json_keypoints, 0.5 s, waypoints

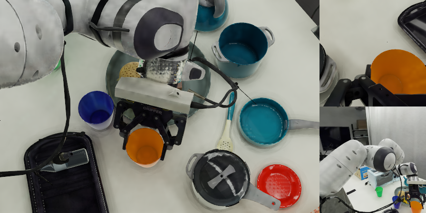R 583 -66 86, -53 -48 -70, -67 74 0, 77. Camera 485 -282 918, 20 32 -93, 85 -53 0
{"arm": {"points": [646.4, -8.0, 169.8, 615.9, -101.6, 85.7, 550.8, -29.8, 85.4]}}

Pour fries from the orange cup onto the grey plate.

{"arm": {"points": [651.7, -12.0, 147.0, 605.1, -88.6, 62.2, 568.2, -44.9, 62.3]}}
